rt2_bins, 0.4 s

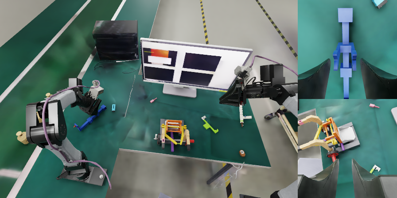R 355 -162 280, 8 92 -38, 96 -17 -23, 21. L 324 491 62, 44 -21 -88, -44 -90 -1, 50. Camera -141 80 869, 60 11 -79, 18 -98 0

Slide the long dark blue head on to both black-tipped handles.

0 128 128 128 128 128 128 195 128 128 128 128 128 128 109
